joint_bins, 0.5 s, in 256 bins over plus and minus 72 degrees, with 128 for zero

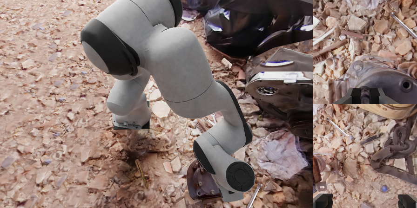R joints 1 -38 0 -159 -1 121 45, 333 -309 349, 2 -1 -100, 1 -100 1, 78. L joints -24 0 -20 -146 18 148 -23, 339 -2 218, 15 8 -98, 16 -99 -6, 9. Camera 91 -18 927, 1 41 -91, 100 -3 0

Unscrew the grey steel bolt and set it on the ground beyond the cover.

128 128 128 128 128 128 128 255 127 121 127 129 121 121 133 0
